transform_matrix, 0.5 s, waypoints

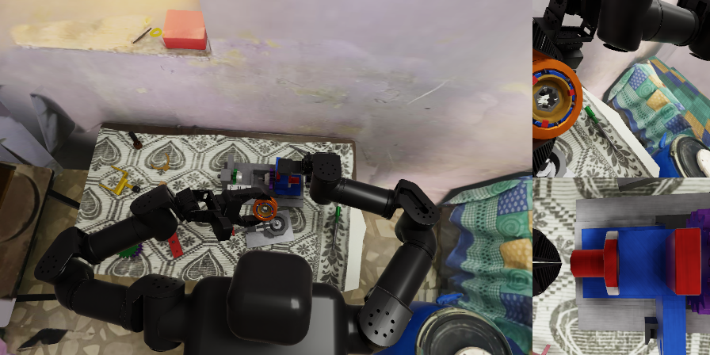R 448 -133 64, 0 0 -100, 100 1 0, 0. L 301 19 254, 14 -87 -47, -68 26 -68, 72. Camera 68 15 1243, 32 1 -95, 6 -100 1
right matrix: -0.009 1.000 0.004 0.448 1.000 0.009 -0.001 -0.133 -0.001 0.004 -1.000 0.064; gripper: 0.000
left matrix: -0.720 -0.681 0.137 0.301 -0.415 0.264 -0.871 0.019 0.556 -0.684 -0.473 0.254; gripper: 0.072

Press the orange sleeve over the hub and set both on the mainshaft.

right matrix: -0.011 1.000 0.003 0.448 1.000 0.011 0.000 -0.133 0.000 0.003 -1.000 0.064
left matrix: -0.982 -0.182 0.056 0.323 -0.111 0.307 -0.945 0.034 0.155 -0.934 -0.322 0.255; gripper: 0.031
